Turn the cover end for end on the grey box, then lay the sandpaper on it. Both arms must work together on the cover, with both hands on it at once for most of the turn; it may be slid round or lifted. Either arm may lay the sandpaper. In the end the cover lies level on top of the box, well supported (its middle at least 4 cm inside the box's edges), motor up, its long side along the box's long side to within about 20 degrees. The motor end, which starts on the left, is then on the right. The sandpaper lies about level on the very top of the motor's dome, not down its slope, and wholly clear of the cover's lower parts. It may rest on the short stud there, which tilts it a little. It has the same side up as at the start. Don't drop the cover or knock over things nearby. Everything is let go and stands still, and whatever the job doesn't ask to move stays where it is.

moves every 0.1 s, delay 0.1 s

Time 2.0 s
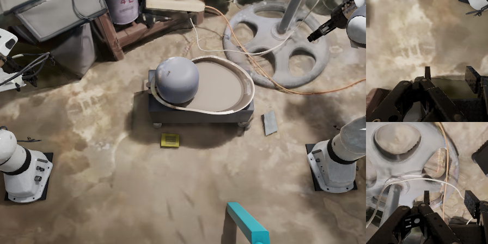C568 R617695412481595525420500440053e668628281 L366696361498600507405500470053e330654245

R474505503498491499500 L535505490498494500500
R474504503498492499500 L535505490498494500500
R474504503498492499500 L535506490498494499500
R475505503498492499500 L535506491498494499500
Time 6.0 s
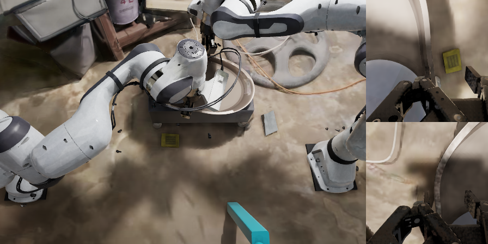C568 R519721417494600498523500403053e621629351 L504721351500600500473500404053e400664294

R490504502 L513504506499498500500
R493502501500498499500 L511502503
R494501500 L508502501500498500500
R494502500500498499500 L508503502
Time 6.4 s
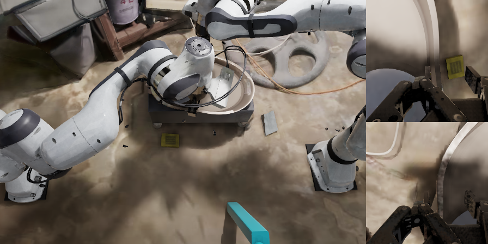C568 R516722417495600498527500404053e618632354 L509722353500600500476500403053e403667300

R495502501 L508503502
R495502501500498500500 L507501503
R495502501 L507501502499498500500
R497501501 L504501501
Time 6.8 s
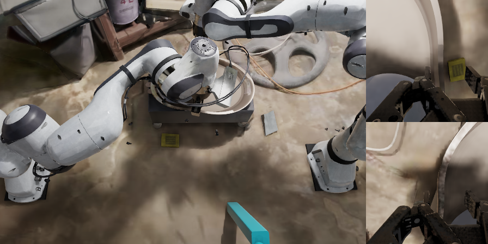C568 R514723418495600498529499404053e617633355 L512723354500600500477500403053e404669304

L502501500
hold
hold
hold
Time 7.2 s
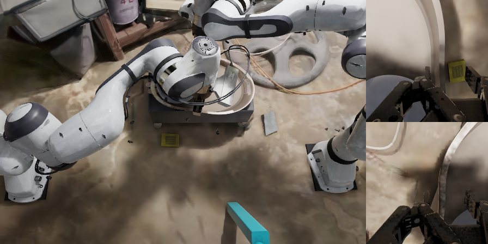C568 R513723418495600498529499404053e616634355 L513723354500600500478500403053e405670306

hold
R499511500500499499500 L502510501501500502500
R499521499 L504520503501500504500
R498526500 L506526504501500504500
R499521501 L505521504
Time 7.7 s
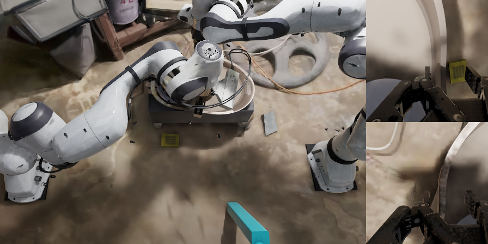C568 R513729417496600497530499405053e615635356 L513729355497600500478500402053e406673308

R501514501 L502513502
R500508500 L501506499
R500507500 L501508500
R500507500 L501508500501500501500
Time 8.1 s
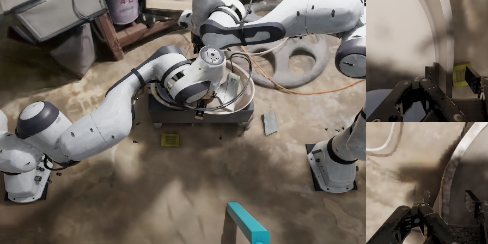C568 R513734417496600498530499405053e614636357 L514734356496600500478499402053e407676310

R500509500 L501509501
R500509501 L501509500
R500507501 L501507501
R500507501 L501507501
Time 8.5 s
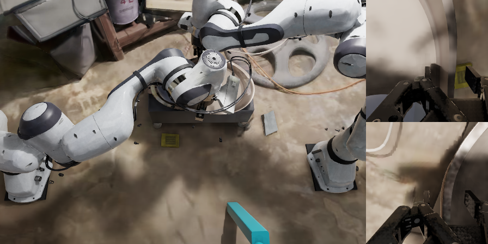C568 R513737417496600498530499405053e614637358 L514737356494600501478500402053e408678310

R500507501 L501507500
R500504501 L501504500
hold
hold
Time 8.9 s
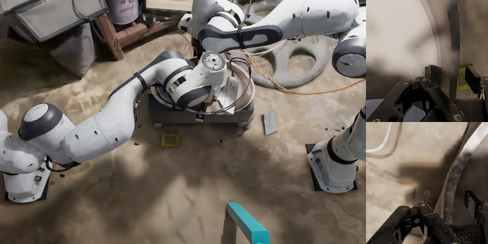C568 R513739417496600498530499405053e613637358 L514739356494600501479500402053e408678309

hold
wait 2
R500501499500500500460 L500500500500500500460
R500501499500500500460 L500501500500500500460
R500501500500500500460 L500502500500500500460
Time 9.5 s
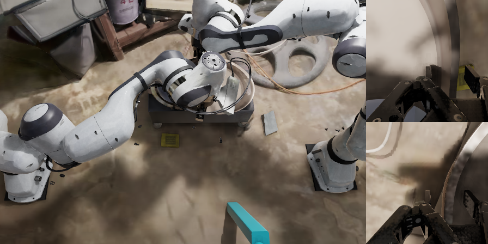C568 R513739417496600498530499405045e613637358 L514739356495600501478500402046e408678309

R501501501500500500460 L500502500500500500460
R500502500500500500469 L500502500500500500469
R500502499500499500478 L500502500500500500478
R500496499500499499486 L500497501500500498483
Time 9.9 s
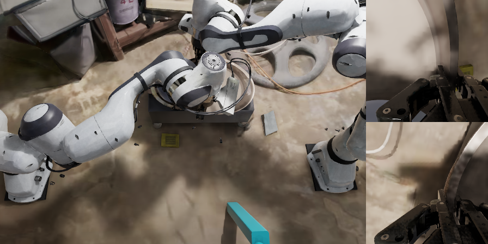C568 R513739418496600498530499405013e613637358 L514740356494600501478500402018e408678309

R500491499500499498486 L500493501500500497483
R500488499500499496486 L500490501500500496483
R500485499500500495490 L500488501500501495490
R499486499500500496490 L500488502500501496490
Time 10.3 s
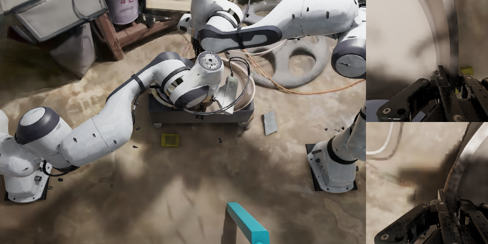C568 R513738418499600498530499405013e613638358 L515738355498600501479501402017e407676305

R498487499500500497490 L499490502500500497490
R498490499 L499492502
R498491499 L499494501
R498492498 L498495501
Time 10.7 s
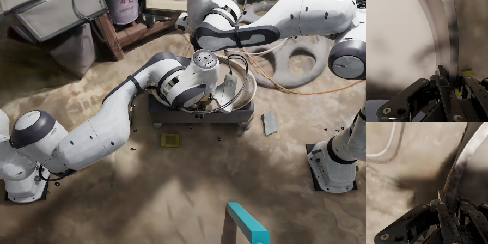C568 R514737418503600499530498405013e611639358 L515737356502600501479501402017e406674302

R498492498 L498495501
R498492499 L498495501
R498492499 L499495501
R498494499 L499496501
R499497498
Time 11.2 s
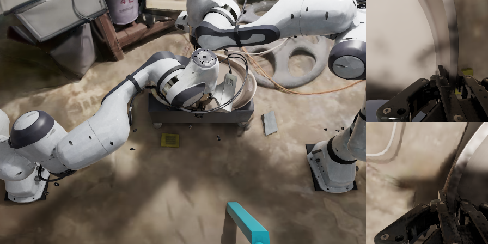C568 R513735418503600499530498405013e611639358 L515735356502600501479502402017e406674302

R499498498
R499499498
R502499495499503500490 L495501498500504500490
R505498492499506500490 L491501496500507500490
R509498487500511500490 L484500492500512500490
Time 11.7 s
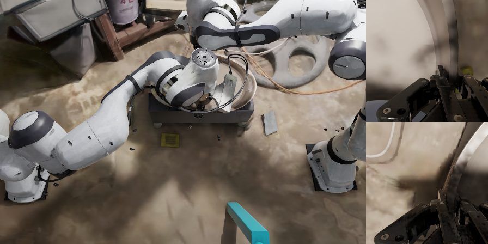C568 R514735417504600498527497404013e612638357 L514735355502600500475501403018e405673300

R512497484500515501490 L480499490501515500490
R515498479500518501490 L475500489500517499490
R515499477500519501490 L474500490501518499490
R515499476500519501490 L473500493501519499490
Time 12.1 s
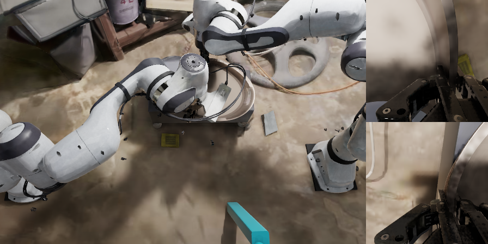C568 R520735411503600497504497400013e616633353 L506735350502600500454501411018e401668290

R515499476500519501490 L474499495501520500490
R515499475500520501490 L476499498501520500490
R514499474501519500490 L477499499501519500490
R512499473501519500490 L478499501501519500490
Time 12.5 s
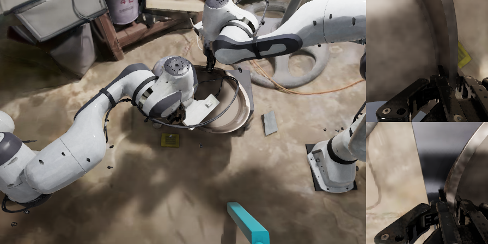C568 R527735401502600497475497403013e622627345 L496735347502600499430501429018e394662281

R511499472500519501490 L479499502501520499490
R511499473500520501490 L481499506501520499490
R510499474501519501490 L483499508501519499490
R509499473501519501490 L484499510501519500490
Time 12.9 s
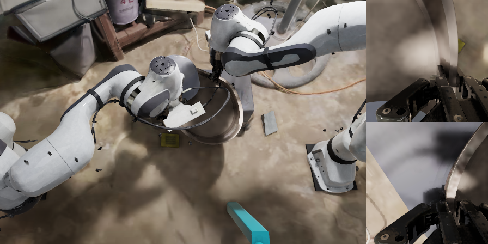C568 R532735390502600496448498414013e628622338 L487735347502600497412501452018e389657277

R507499473501519501490 L485498511502520500490
R506498474500519501490 L488498513502520499490
R504498474500519501490 L489498514502519499490
R502498476500520501490 L490497517501519500490
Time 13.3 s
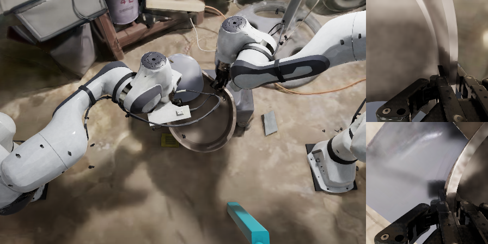C568 R536735379501600496426498433013e634619332 L481735351502600497402501480018e387653278

R502499476501520501490 L492498519501520500490
R501499478501519501490 L495498521501520500490
R499499479501519501490 L497498521502519499490
R497498479500519501490 L499498522502519499490
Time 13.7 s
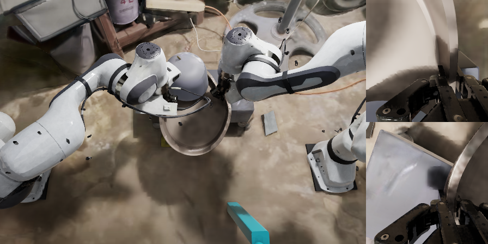C568 R538735368500600497410498457013e637618327 L476735358501600496400501509018e386650282

R496498480500520500490 L500498524502520500490
R494498483501520501490 L502498526501520500490
R493498485501519501490 L504499527501520500490
R491498486501519501490 L506498527501519500490
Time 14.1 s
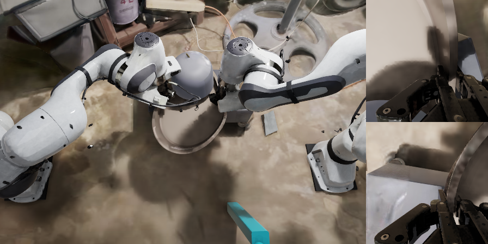C568 R537734360499600497401498485013e639618325 L475735368500600496407502537018e388649289

R490498486500519500490 L507498527502520500490
R488498488500520500490 L508498528502520500490
R487498491500520500490 L509498529502520500490
R485499494501520500490 L511498529501520501490
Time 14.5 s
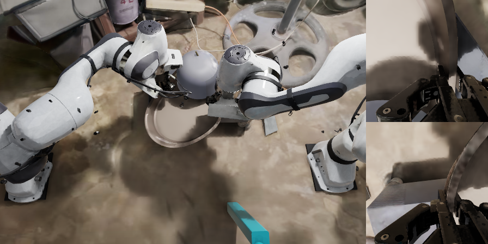C568 R533734353498600498401498514013e638618324 L477735379500600496422502562018e392650298

R485499495501519500490 L513499530501520501490
R483499497501519500490 L515499530501520501490
R482499498500519500490 L516499529502520500490
R480499500501520500490 L517499528502520500490
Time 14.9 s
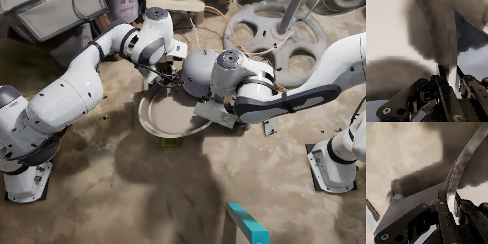C568 R528734350498600499409498542013e634619326 L480735391499600496443503582018e397654309

R479498501501520500490 L518499528501520500490
R478498504501519500490 L520499527501520500490
R477498506500519500490 L521499527501520500490
R476499508500519500490 L522499526502520500490
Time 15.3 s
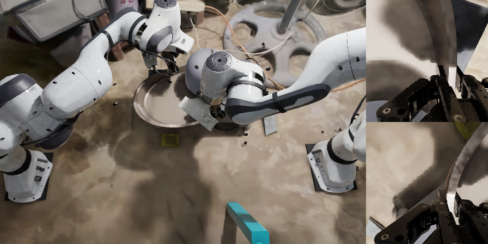C568 R520734350497600500426498567013e629621329 L486735402498600497470503595018e400660322

R475498509501519500490 L522499524501519500490
R484498507501511500490 L515499514501511500490
R486498507501510500490 L514500511501510499490
R485499506500511500490 L516500510502512499490
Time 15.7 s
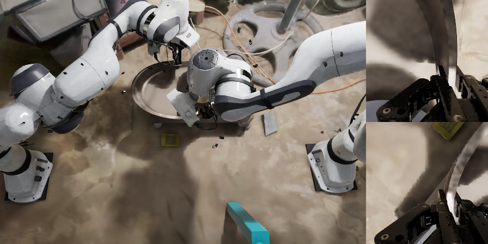C568 R512734352498600500443499582013e622623333 L491735411497600497491503600018e402669336

R486500507501509500490 L515501509501510499490
R488502509501506499490 L512504509500507498490
R490504507501506498490 L512504506501507496490
R492503504501505498490 L510504503501505497490
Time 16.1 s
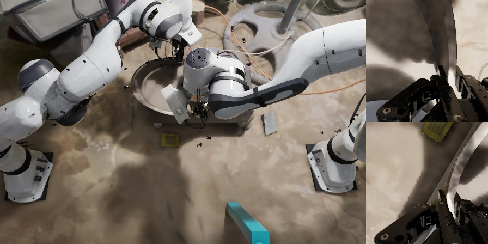C568 R508735354499600501454499589013e619625335 L495736415498600498505502600018e401675343

R494504503501502498490 L507505501501502497490
R496504502501501498490 L506506499501501497490
R496506502 L507507499501502496490
R496507502500501498490 L506508499501501497490
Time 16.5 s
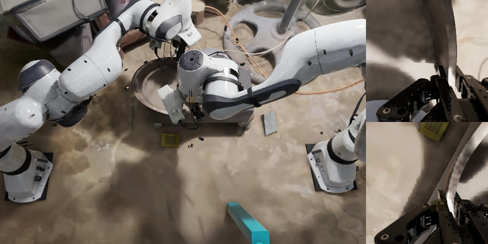C568 R507737354503600502457500590013e615628336 L496738416501600499508501600017e401674342

R497507502 L505507498501501497490
R498507502 L505508498
R499505502 L505506498
R499503502 L505506498
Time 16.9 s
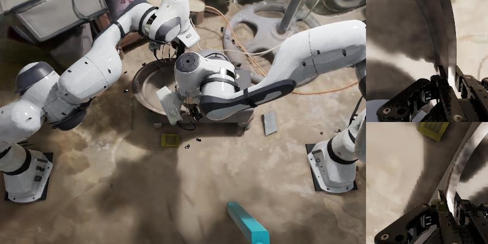C568 R507739354505600502458501591013e613629337 L496739416504600500509500600017e402673339

R499503502 L505506498
R499503502 L505506498
R499503502 L505506498
R499503502 L505506498
R499503502 L505506498
R499503502 L505506498
R499502502501500500540 L505505498500500499528
R499502502501500500540 L505505498500500499528
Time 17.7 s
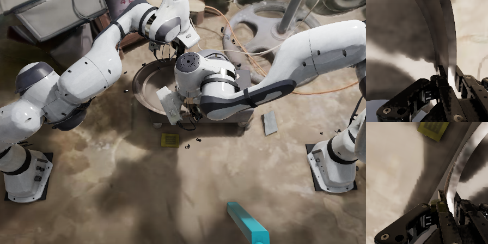C568 R507739354505600502457500591013e613629337 L496739416504600500509500600017e402672339

R499501502500500500540 L505504498500500499528
R502502499499500498540 L501503498500500500519
R504486497499498499540 L498493498500499500510
R508472496499497500540 L495486497
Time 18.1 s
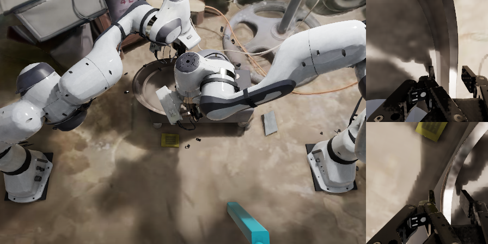C568 R506739355504600503457499590045e614628337 L497739416505600500509499600044e402672338

R511465495499497500534 L493484495
R521475493499494500525 L484482491500499501500
R527486490498490500516 L477481488500498501500
R532487489498489501507 L472478486500497501500
